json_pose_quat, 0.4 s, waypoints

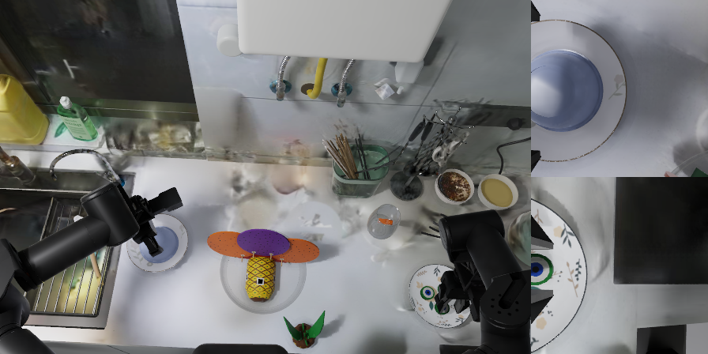R 301 -529 57, -37 -1 -93, -3 100 0, 39. L 448 276 81, 7 -12 -99, -87 -50 0, 107. Camera 52 -26 1252, 45 0 -89, 5 -100 2
{"right": {"position": [0.301, -0.529, 0.057], "rotation": [0.190, 0.016, -0.982, 0.002], "gripper": 0.039}, "left": {"position": [0.448, 0.276, 0.081], "rotation": [0.035, 0.863, -0.500, 0.060], "gripper": 0.107}}

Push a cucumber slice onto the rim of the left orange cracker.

{"right": {"position": [0.300, -0.528, 0.032], "rotation": [0.194, 0.016, -0.981, 0.003], "gripper": 0.041}}
